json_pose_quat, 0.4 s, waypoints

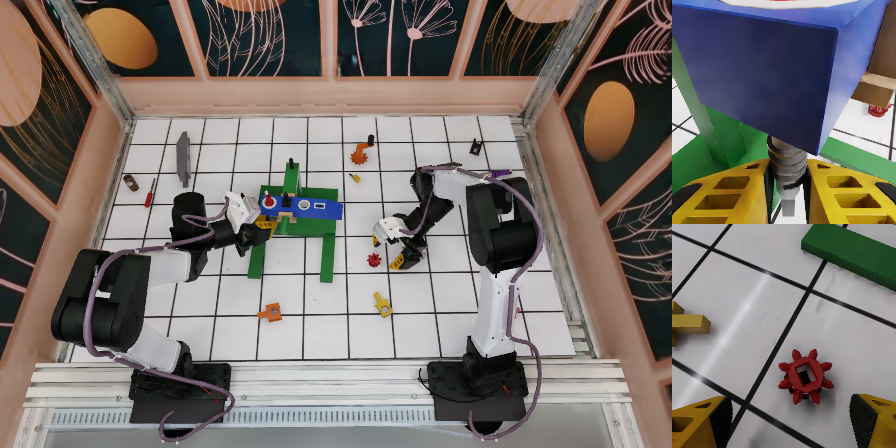R 277 -132 40, -36 62 -70, 88 48 -3, 62. L 318 127 127, 43 -86 -27, -89 -45 0, 15. Camera -167 -5 967, 49 -1 -87, -1 -100 1
{"right": {"position": [0.277, -0.132, 0.040], "rotation": [0.339, -0.475, -0.790, -0.185], "gripper": 0.062}, "left": {"position": [0.318, 0.127, 0.127], "rotation": [0.318, 0.679, -0.418, 0.513], "gripper": 0.015}}

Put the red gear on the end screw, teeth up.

{"right": {"position": [0.275, -0.110, 0.021], "rotation": [0.321, -0.475, -0.794, -0.201], "gripper": 0.063}, "left": {"position": [0.319, 0.130, 0.126], "rotation": [0.315, 0.683, -0.413, 0.513], "gripper": 0.000}}
